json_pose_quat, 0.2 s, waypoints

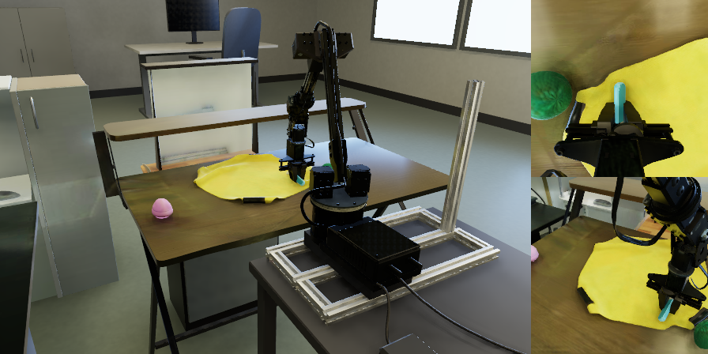R 328 -127 14, 1 0 -100, 7 100 0, 13. Camera -509 419 430, 81 -44 -39, -48 -88 0
{"arm": {"position": [0.328, -0.127, 0.014], "rotation": [0.004, 0.035, 0.999, 0.000], "gripper": 0.013}}

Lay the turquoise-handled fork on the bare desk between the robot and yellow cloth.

{"arm": {"position": [0.329, -0.127, 0.027], "rotation": [0.006, 0.034, 0.999, 0.000], "gripper": 0.000}}
